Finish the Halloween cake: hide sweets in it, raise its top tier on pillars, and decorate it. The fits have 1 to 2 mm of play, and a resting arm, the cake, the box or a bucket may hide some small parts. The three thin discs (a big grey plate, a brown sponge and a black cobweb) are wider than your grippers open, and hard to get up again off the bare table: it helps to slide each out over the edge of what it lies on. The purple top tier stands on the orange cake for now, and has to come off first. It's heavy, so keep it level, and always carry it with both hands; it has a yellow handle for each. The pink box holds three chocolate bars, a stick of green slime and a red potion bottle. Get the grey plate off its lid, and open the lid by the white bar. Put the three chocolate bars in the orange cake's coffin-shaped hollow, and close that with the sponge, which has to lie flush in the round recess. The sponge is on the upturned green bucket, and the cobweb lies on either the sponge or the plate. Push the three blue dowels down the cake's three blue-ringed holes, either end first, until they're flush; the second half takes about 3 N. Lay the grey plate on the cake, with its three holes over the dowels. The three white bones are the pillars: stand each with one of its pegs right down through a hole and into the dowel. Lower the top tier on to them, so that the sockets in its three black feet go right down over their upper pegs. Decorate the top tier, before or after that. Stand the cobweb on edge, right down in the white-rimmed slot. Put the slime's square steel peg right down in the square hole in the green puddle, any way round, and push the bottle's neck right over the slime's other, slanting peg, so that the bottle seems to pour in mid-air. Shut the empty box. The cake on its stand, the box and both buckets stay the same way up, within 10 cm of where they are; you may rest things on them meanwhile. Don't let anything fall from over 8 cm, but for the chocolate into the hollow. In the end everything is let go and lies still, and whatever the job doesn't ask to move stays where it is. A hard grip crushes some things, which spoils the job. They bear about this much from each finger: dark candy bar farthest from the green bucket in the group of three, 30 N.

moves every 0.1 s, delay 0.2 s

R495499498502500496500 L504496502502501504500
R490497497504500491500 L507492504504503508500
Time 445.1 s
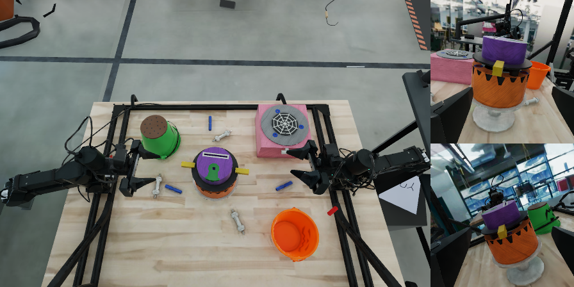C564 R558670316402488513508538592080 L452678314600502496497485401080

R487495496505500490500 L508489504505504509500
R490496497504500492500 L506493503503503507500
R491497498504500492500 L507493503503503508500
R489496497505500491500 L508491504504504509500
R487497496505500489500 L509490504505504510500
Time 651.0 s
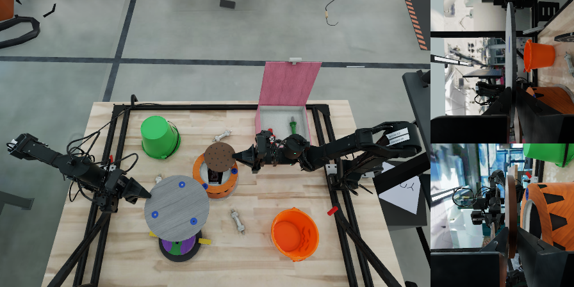C564 R515679321400502498502600500007 L452669288595501469500600501004

R507501491
R506502491
R504501493
R503502495
R503504497
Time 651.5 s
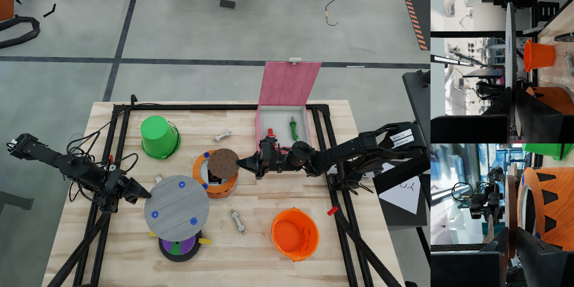C564 R518680316400502498502600500007 L452669288595501469500600501004

R503505496
R502505496
R502504497
R502503498
R502503498
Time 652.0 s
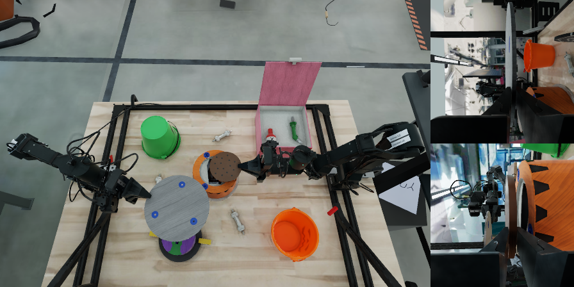C564 R519682314400502498502600500007 L452669288595501469500600501004

R502503497
R502503498
R501502499
R500502500
R500503500
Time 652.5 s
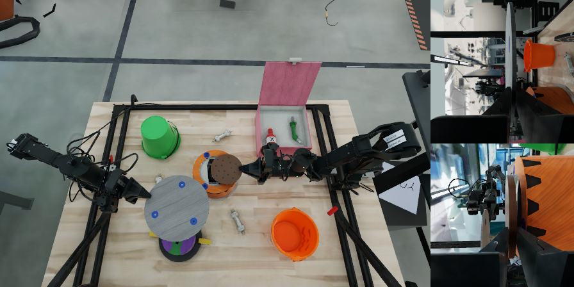C564 R520684313400502498502600500007 L452669288595501469500600501004

R501505500
R501504500
R501504500
R500504500
R500503500
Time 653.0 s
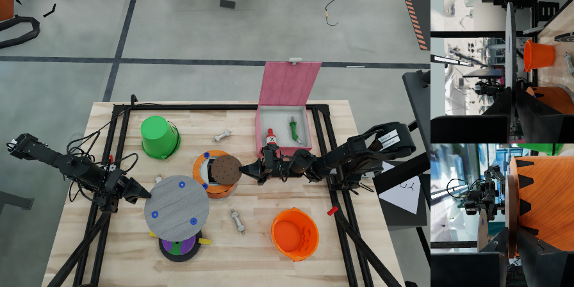C564 R520686313400502498502600500007 L452669288595501469500600501004

hold
hold
hold
hold
hold
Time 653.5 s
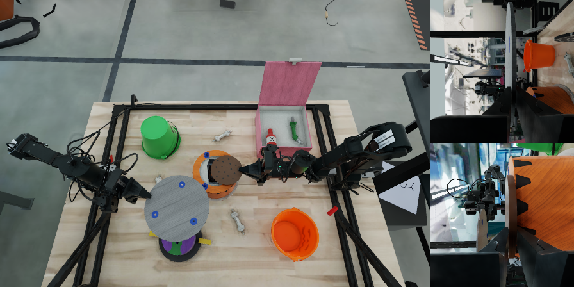C564 R520686313400501498501600500007 L452669288595501469500600501004

R500501500500500499514
R500500500500500499514
R500500500500500499511
hold
hold
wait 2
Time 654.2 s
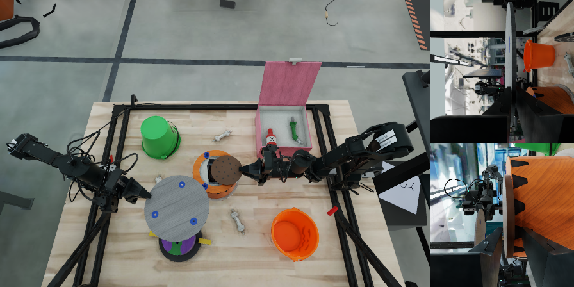C564 R520687313400503498503600500019 L452669288595501469500600501004

R504499500
R509500500
R512501500
R511500500
R507500500500500493481
R503500500500500486481
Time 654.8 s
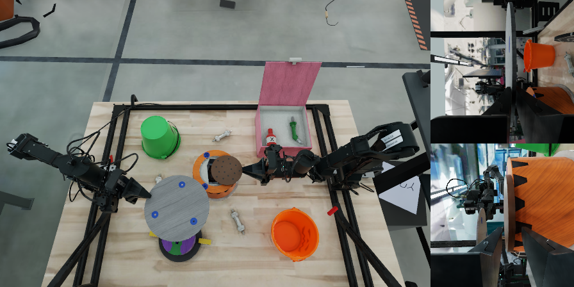C564 R524686313400503498503600500019 L452669288595501469500600501004

R501502500500500482491
R501500500500500483500
R501499500500500483500
R501500500500500482500
R496500500500500489500
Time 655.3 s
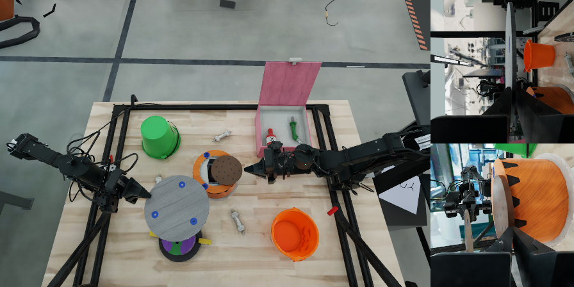C564 R525686313404529499529596500000 L452669288595501469500600501004

R492500500500500497500
R491500500
R492500500
R492501500
R492500500
